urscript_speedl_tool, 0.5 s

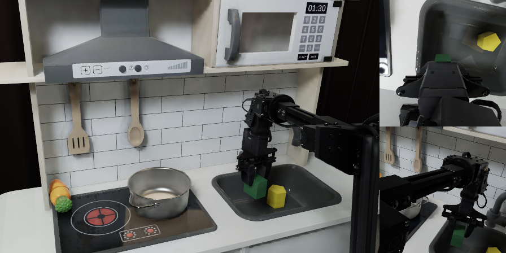R 145 367 660, -2 100 -2, 84 3 53, 26. Camera 419, 1 37 93, 100 -4 0

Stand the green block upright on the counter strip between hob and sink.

speedl(in_tool([-0.016, -0.113, 0.005, 0.00, 0.00, 0.22]), a=5)
rq_move(255)
